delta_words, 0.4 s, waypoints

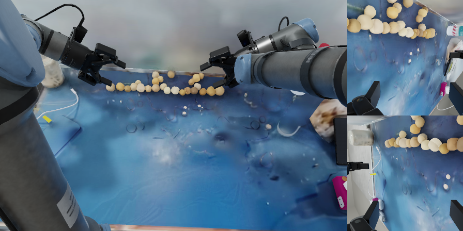R 129 558 583, -82 58 -2, 58 82 1, 88. L -153 560 585, 82 58 4, 58 -82 3, 87. Camera 711, 3 79 61, 100 -4 0

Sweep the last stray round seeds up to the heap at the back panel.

R right 99 up 65 near 32 tipaway 1 tipright 8 close 1 L left 42 up 64 near 42 cw 1 tipleft 7 open 1
